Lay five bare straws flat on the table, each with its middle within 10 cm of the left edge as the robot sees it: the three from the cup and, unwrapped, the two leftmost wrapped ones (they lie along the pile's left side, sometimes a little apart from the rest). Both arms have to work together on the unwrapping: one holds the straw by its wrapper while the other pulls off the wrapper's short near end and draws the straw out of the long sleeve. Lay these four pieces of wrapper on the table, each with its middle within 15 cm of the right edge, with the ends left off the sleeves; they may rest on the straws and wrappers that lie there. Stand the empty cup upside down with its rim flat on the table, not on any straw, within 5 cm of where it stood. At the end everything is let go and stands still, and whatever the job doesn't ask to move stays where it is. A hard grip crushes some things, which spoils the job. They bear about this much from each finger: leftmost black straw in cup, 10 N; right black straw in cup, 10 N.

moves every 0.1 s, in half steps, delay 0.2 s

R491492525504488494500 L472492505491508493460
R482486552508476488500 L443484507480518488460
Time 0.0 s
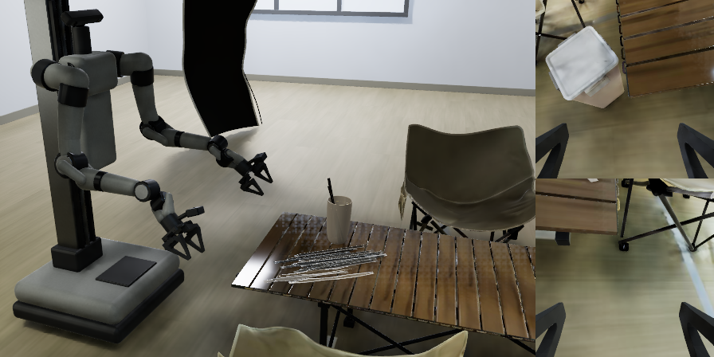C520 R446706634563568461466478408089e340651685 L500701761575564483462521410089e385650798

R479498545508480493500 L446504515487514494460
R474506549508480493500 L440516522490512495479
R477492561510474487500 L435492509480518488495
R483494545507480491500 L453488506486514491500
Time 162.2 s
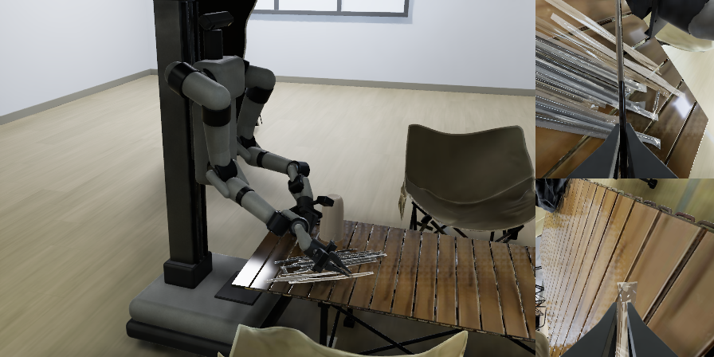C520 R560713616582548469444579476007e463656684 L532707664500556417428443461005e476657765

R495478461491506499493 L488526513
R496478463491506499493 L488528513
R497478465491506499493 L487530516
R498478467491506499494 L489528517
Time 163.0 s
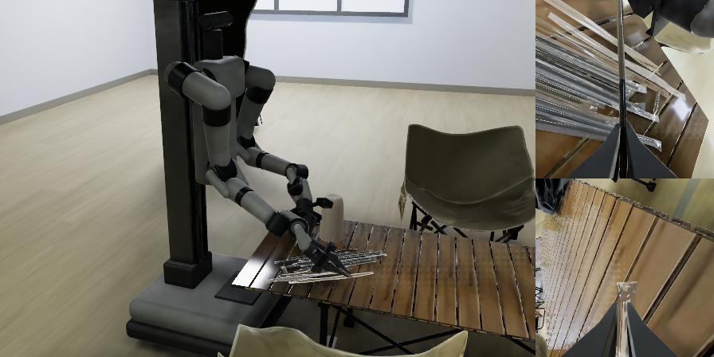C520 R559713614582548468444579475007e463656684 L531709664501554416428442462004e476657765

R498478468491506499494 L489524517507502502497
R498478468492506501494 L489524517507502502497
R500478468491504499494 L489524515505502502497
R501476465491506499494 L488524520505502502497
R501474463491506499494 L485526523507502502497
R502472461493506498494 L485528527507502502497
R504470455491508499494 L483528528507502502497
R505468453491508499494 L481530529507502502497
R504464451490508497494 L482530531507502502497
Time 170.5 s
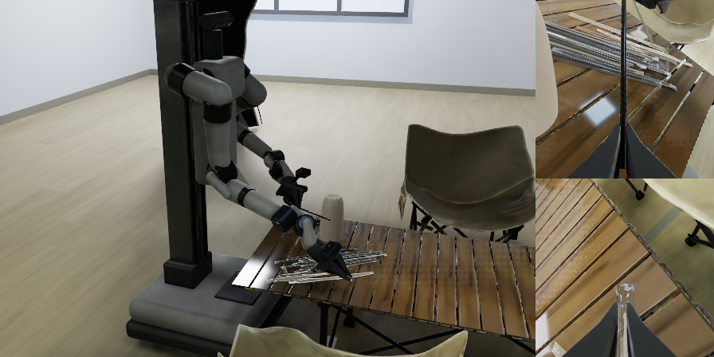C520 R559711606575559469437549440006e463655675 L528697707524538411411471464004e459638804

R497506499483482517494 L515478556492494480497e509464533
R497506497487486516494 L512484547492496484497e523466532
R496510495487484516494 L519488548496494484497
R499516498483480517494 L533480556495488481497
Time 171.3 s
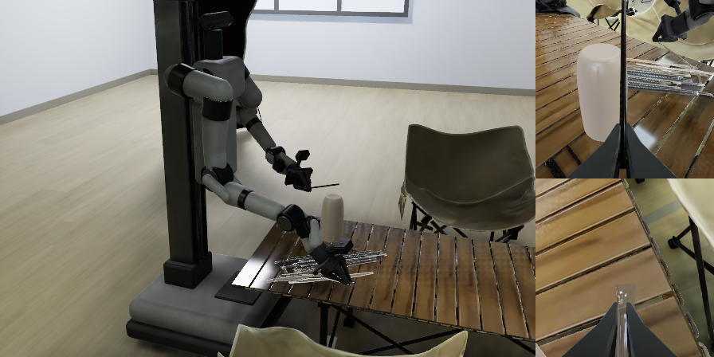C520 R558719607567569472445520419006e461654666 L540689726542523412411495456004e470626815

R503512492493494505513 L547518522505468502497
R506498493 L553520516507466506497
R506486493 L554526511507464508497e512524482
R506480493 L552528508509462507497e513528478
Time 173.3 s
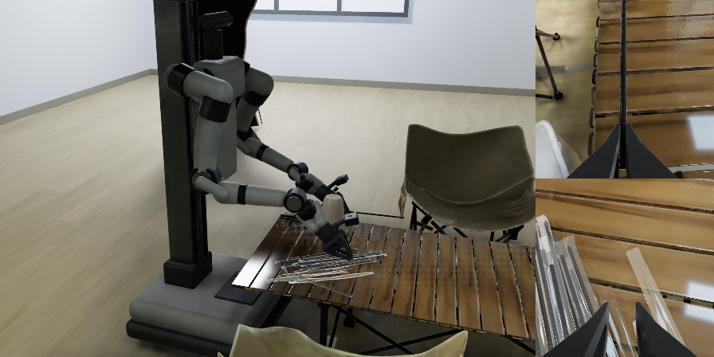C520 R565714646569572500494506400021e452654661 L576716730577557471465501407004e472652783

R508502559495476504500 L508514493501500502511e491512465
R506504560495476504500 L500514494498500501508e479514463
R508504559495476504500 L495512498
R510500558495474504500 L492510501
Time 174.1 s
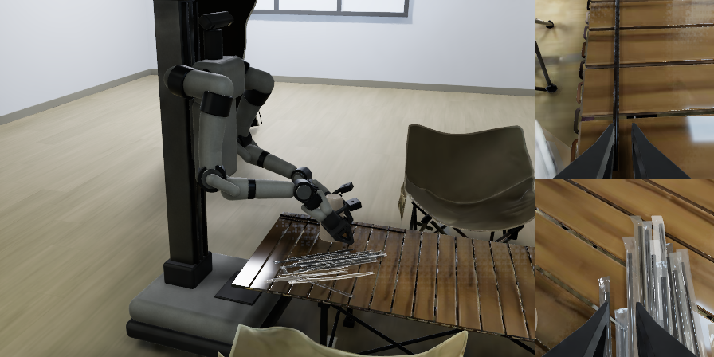C520 R569716674562576520530500405021e458651658 L578721728574561472464500407014e470656774

R507508506 L472442505501508502513
R509502495 L476452509501508502508
R505500496 L458482519503518507500e468486538
R505496496 L438494518504530511500e467476558
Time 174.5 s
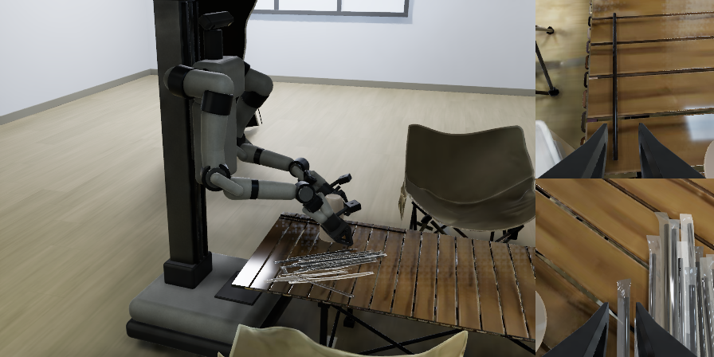C520 R569719678560577522534500406021e460651658 L575712728574561470462500407025e465656775

R505496496 L434496524507532508500
R505496496 L445496519505528509500
R505496496 L453496512503524507500
R504496494 L472498505501514504500
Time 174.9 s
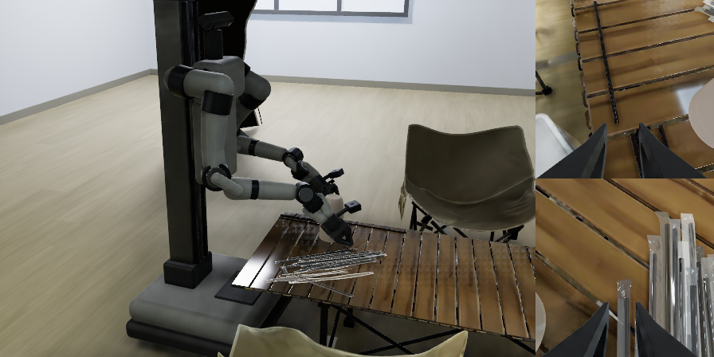C520 R569719678560577522535500406021e460651659 L565709732564565460446501416026e460652785

R504496494 L475500503501510504500e506480536
R503496497 L475498503500512504500e509476539
R503498497 L479494506501512504500
R503498497 L481496507501510504500
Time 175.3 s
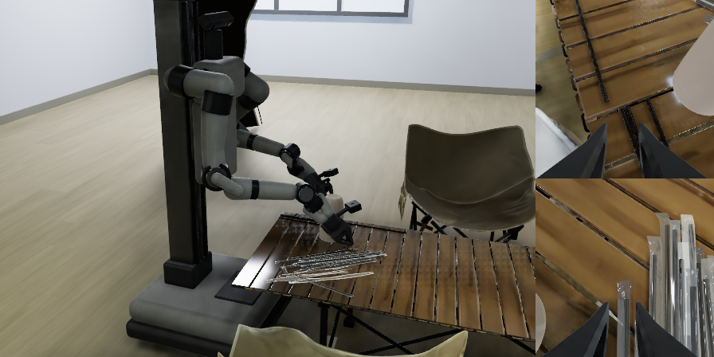C520 R569719678560577522535500406021e460651659 L559709734556568453436500423026e460647793

R503498497 L481496501499510503500
R503496497 L480500504501508504500
R503496497 L479500502500508504500e510478531
R501498497 L484496498499508503500e514478531
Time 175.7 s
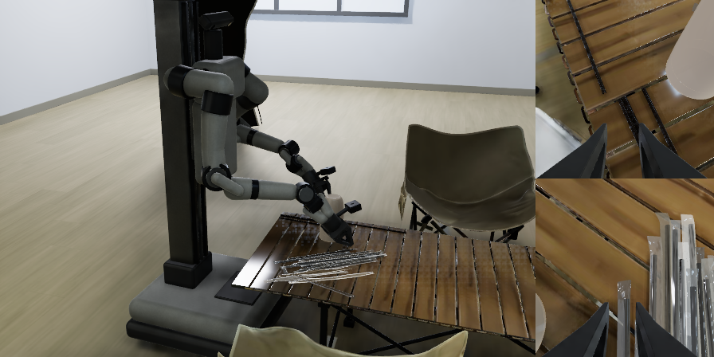C520 R569719678560577522535500406021e460651659 L557708736553570452432501427026e460644798

R501498497 L493498505
R501498497 L496498501
R501498497
R501498497
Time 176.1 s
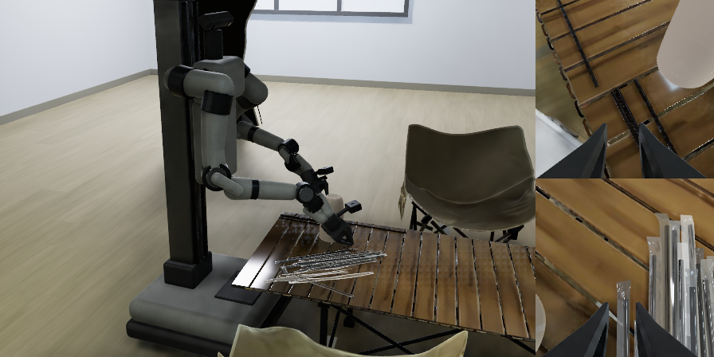C520 R569719678560577522535500406021e460651658 L554708736549571449429500430026e462642801

R501498497
R500498496
hold
hold
R502504499
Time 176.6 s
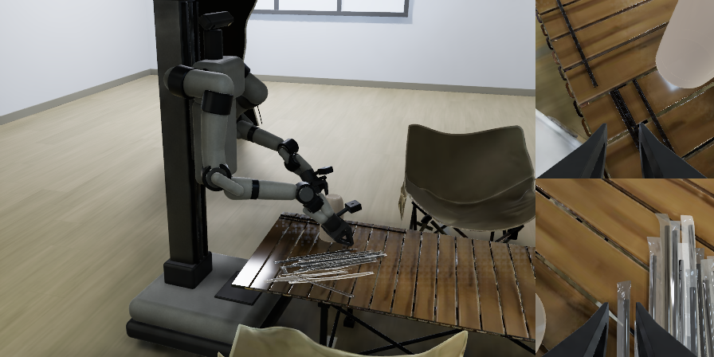C520 R569719678560577522535500406021e461651659 L554708735549571449429500430026e461642801

R504510499
R504512499
R503514501
R503512503
R503510501
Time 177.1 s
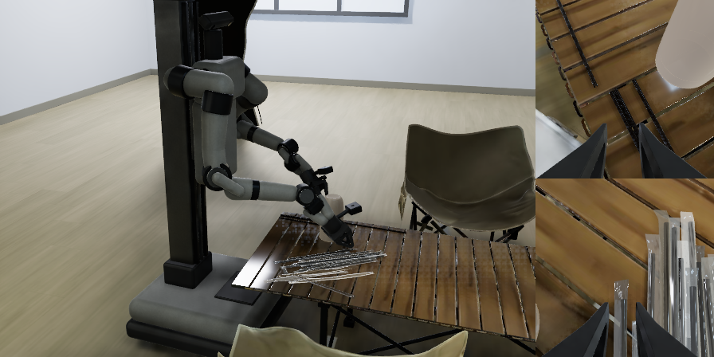C520 R570721677560577522535500406021e461651659 L554708735550571449429500430026e461641801

R502508499
R502506499
R502504499
R502504499
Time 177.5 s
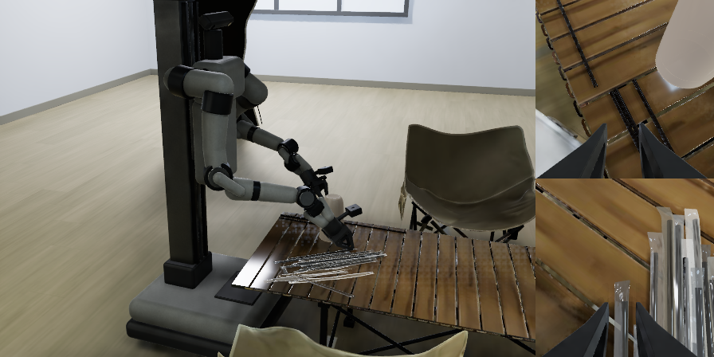C520 R570722678560577522535500406021e462651660 L554708735550571449429500430026e461641801

R502504499
R500504500
R500504500
R501506502
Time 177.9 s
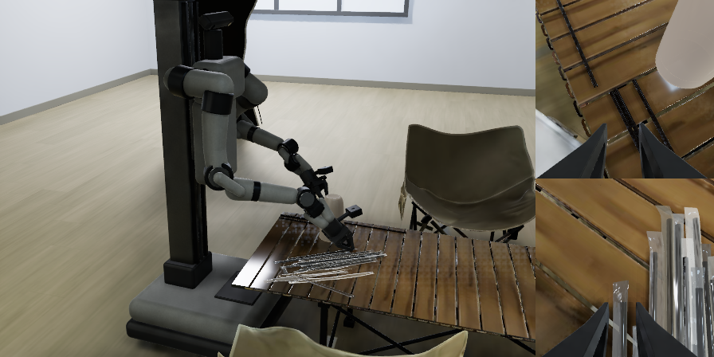C520 R570723677560577522535500406021e462651660 L554708735550571449429500430026e461641801

R500506500
R500506500
R500504500
R500506500
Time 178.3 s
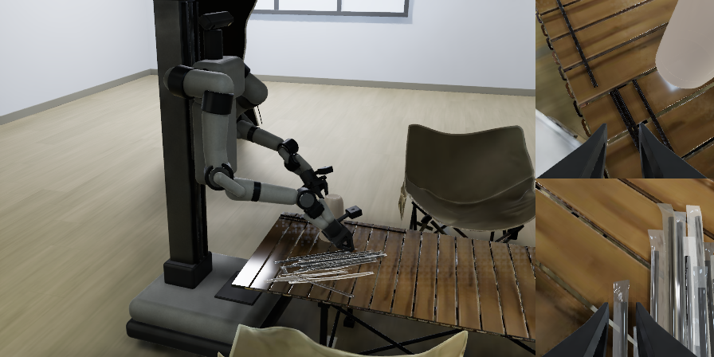C520 R570724677560576522535500406021e462651660 L554708735550571449429500430026e461641801

R501506502
R500506500
R500500500
hold
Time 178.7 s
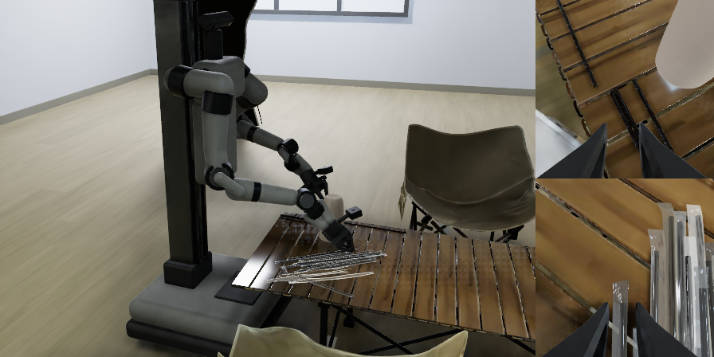C520 R570724678561576522535500406021e463651660 L554708735550571449429500430026e461641801

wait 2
R500502500500500500479
R500502500500500500479
R500500500500500500492
R500500500500500500494
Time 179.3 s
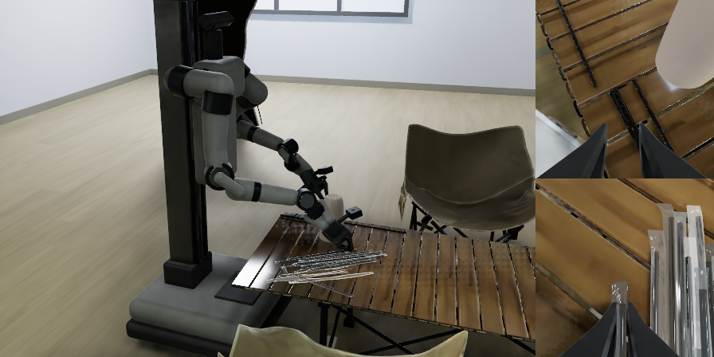C520 R570724678561576522535500406007e463651660 L554708735550571449429500430026e461641801

R500500500500500500494
R500500500500500500494
R499478503
R498456505
R498444507
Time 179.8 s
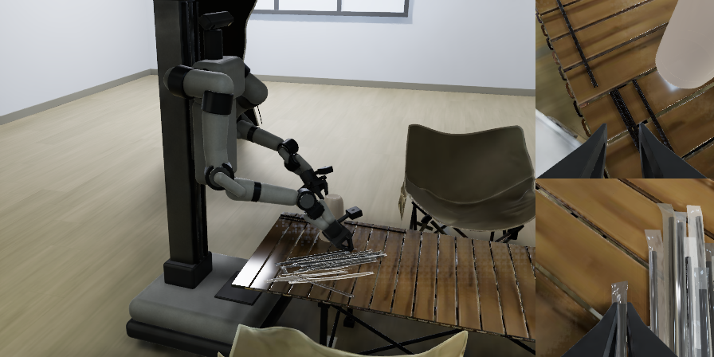C520 R571723677561576522535499406007e462651660 L554708735550571449429500430026e461641801

R490452513
R491474505
R494494502
R493508503
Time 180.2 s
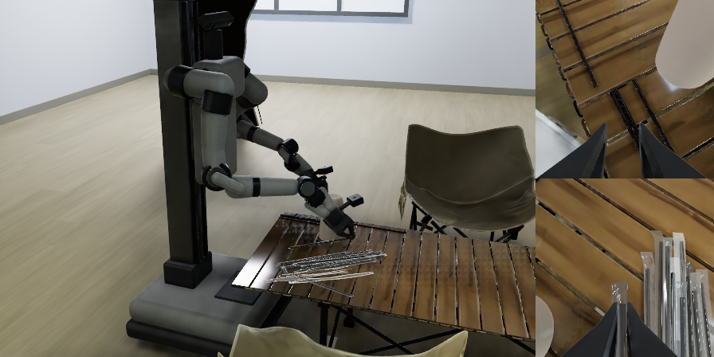C520 R571712678562575523535499406007e461651658 L554708735550571449429500430026e461641801

R491508504
R491508505
R493508503
R493506505
R493506505
R493506505
R493506505
R493506505
R494506502
R496504500
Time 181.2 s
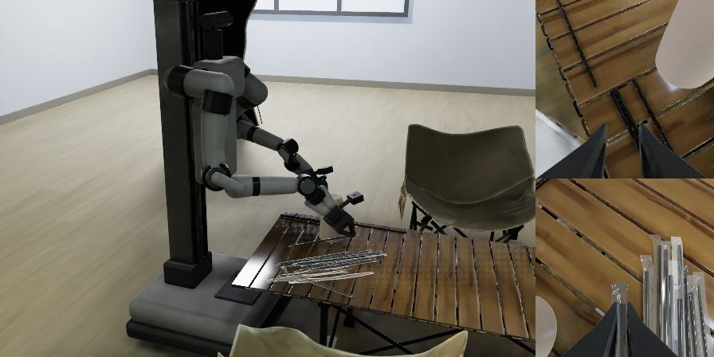C520 R571712679562575523535499406007e460650658 L554708735550571449429500430026e461641801

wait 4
R500500472509512496494
R500498444517526493494
R496498424518534491494
R498496434520532490494
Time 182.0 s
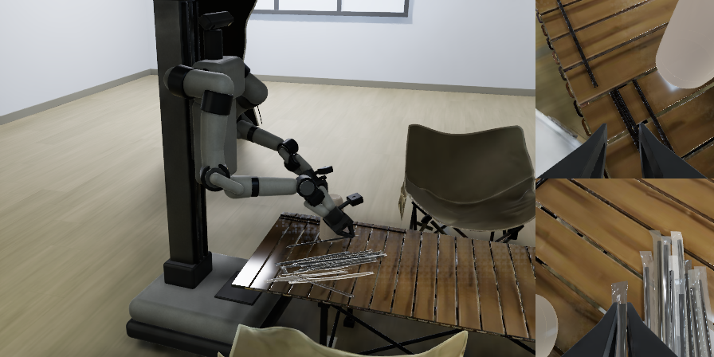C520 R571712675563574522530503405007e459651658 L554708735550571449429500430026e462641801

R499496438522530489494 Le517488515
R500494434522532489494 Le520486518
R503488437521532488494 L499500498
R502490435521532488494 L495502491
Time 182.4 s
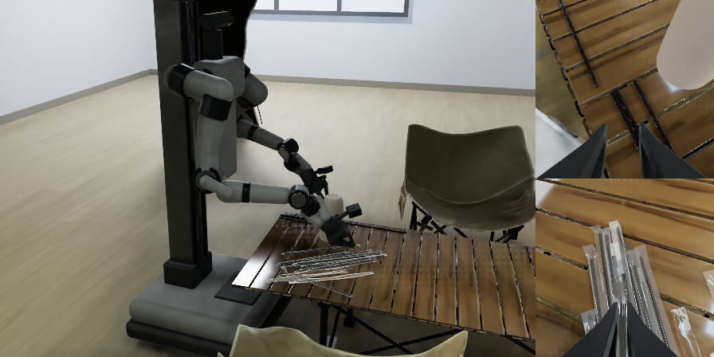C520 R569713658572568516505517402007e454654661 L554708736550570450429500429026e462640802

R502492433522532489494 L485500478500504500500
R502494433520532490494 L478496466e519492510
R504494438519530488494 L470492450500508500500e526490511
R500498440520530490494 L467488442500510500500
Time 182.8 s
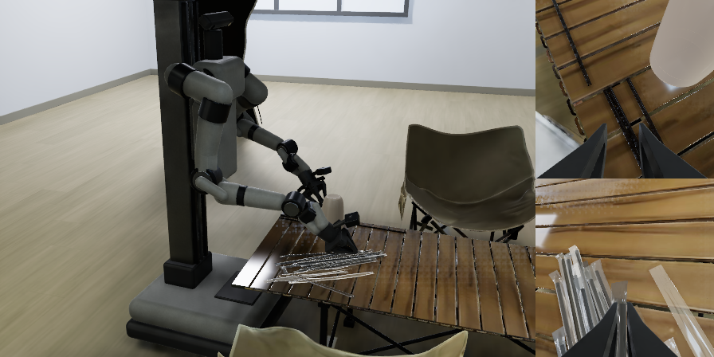C520 R569711646579561509488530405007e453656665 L551708733549571449429499430026e464640803

R499500458513520495494 L479490457499508498500
R501496463510518494494 L478494459501508497500
R501496459512520493494 L472492449503508497500e522502496
R499496447512524493494 L463490437501510497500e525504492
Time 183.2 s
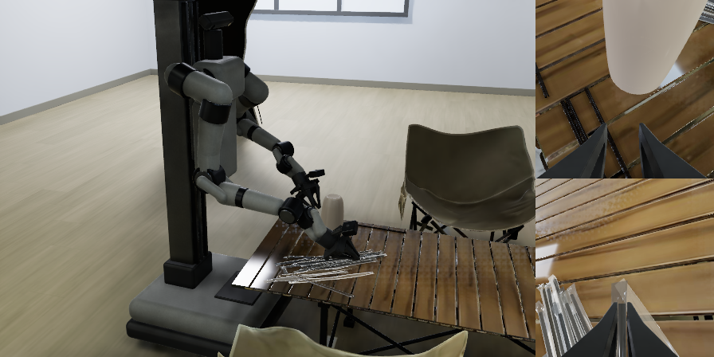C520 R569710636583556502473542413007e455656669 L544707723546571446424499435026e467639804

R501498470507514495494 L486490465501506497500
R504494471509514495494 L493494466501506497500
R502494456512520493494 L487492445501508497500
R500494444512524493494 L475492430500508500500
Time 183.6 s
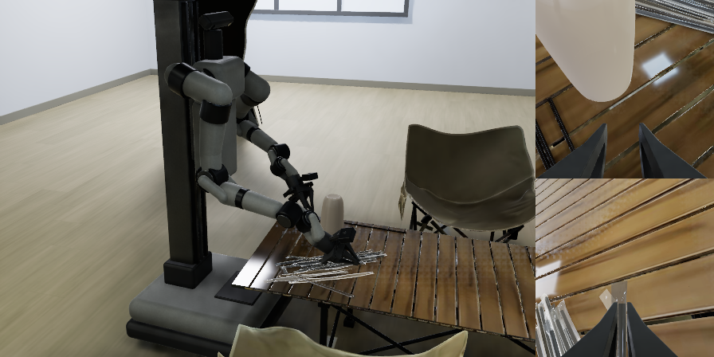C520 R568711629584554497465550421007e457656670 L539706713543571444421500439026e470640802

R503490447512522491494 L490496435501508497500
R506490448513522490494 L499496432500508496500
R504490449512522493494 L502496433499508496500
R505490451512522493494 L505496429499508498500
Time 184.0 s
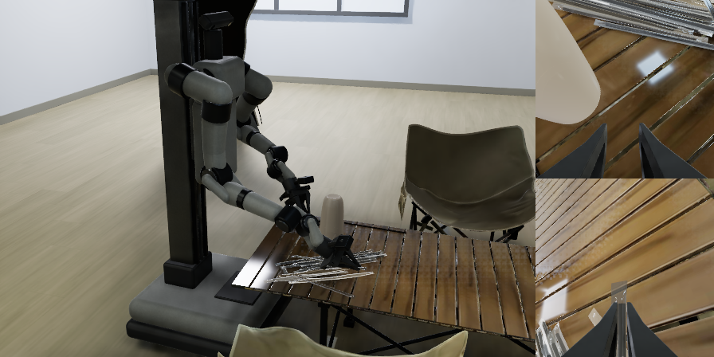C520 R567711620585552490456557430007e460656671 L533706701539571441417499444026e472644797

R506490450513524490494 L510502427501508497500
R503492447512524491494 L513498424499508498500
R504492449512522493494 L520498424499508498500e518528435
R505490451512522493494 L524500424499508498500e519526433
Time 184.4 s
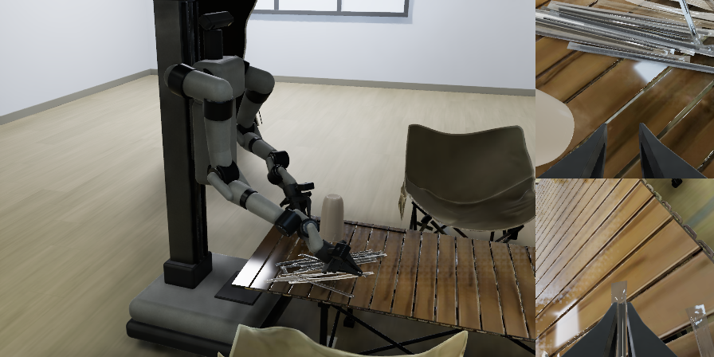C520 R567711609584550480448566445007e466653671 L533707686536571439414500449026e477650785

R504488449512522491494 L521502421497508499500
R505490468506514493494 L514498447497506499500
R502492467507514495494 L516496447497506499500
R501494459510520494494 L517502433500508500500
